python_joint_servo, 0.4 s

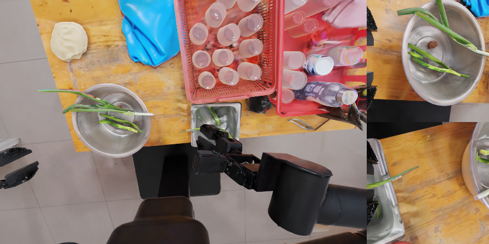R joints -61 -81 57 -156 -96 68 -6, 206 -144 147, 8 43 -90, 95 -32 -7, 18. L joints 68 49 76 -129 28 11 -90, 206 393 223, 11 -60 -79, -98 -17 -1, 32. Camera 451 -108 738, -31 4 -95, -9 -100 -1
right.servo_j([-1.067, -1.422, 1.003, -2.728, -1.673, 1.181, -0.100])
right.gripper.move(0.018)
left.servo_j([1.184, 0.858, 1.323, -2.246, 0.485, 0.185, -1.569])
left.gripper.move(0.032)

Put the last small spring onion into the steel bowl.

right.servo_j([-0.876, -1.928, 1.083, -2.812, -1.134, 0.727, 0.355])
right.gripper.move(0.019)
left.gripper.move(0.033)
